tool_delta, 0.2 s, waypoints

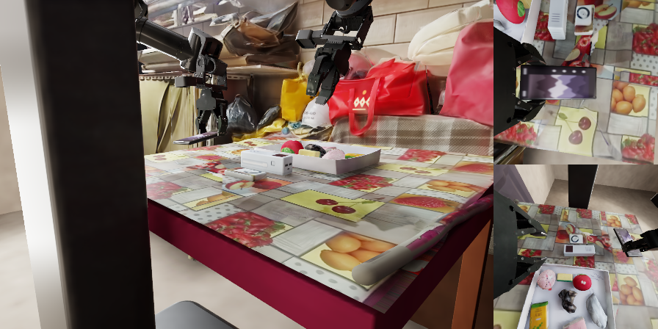R 175 5 824, -40 89 -21, 59 43 68, 45. L -110 126 1009, -1 99 -12, -78 7 62, 73. Camera 203, 0 21 98, 100 0 0

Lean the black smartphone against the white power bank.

R510500503500501500500 L501482494512491488459
